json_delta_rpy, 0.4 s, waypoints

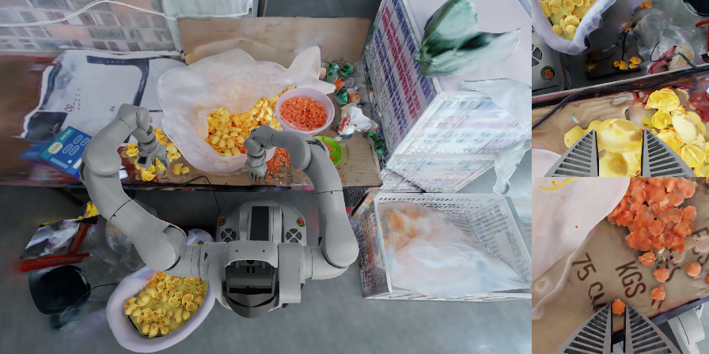R 502 19 0, -4 2 -100, -42 -91 0, 14. L 514 474 120, 7 12 -99, 18 97 13, 53. Camera -143 -42 1268, 46 1 -89, 2 -100 0

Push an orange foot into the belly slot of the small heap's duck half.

{"right": {"position": {"x": 1.3, "y": -2.4, "z": 17.4}, "rotation": {"roll": -0.1, "pitch": -0.1, "yaw": -0.3}, "grip": 0.08}, "left": {"position": {"x": 2.4, "y": -86.1, "z": 5.3}, "rotation": {"roll": -8.9, "pitch": 1.1, "yaw": 11.8}, "grip": 0.35}}
